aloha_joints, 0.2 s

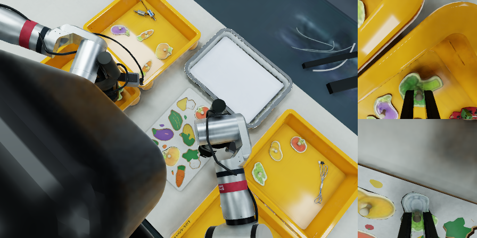R joints -54 -27 43 -85 -36 87 31, 323 -93 22, 0 0 -100, -94 -35 0, 10. L joints -37 73 -54 -118 49 65 70, 220 276 38, 0 0 -100, -64 -77 1, 10. Camera 175 -91 855, 16 15 -98, 69 -72 0
[-0.646, 1.273, -0.946, -2.052, 0.857, 1.130, 1.217, 0.15, -0.937, -0.473, 0.759, -1.488, -0.634, 1.517, 0.547, 0.15]

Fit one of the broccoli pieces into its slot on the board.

[-0.648, 1.278, -0.942, -2.057, 0.861, 1.132, 1.216, 0.00, -0.938, -0.473, 0.759, -1.487, -0.635, 1.517, 0.547, 0.00]
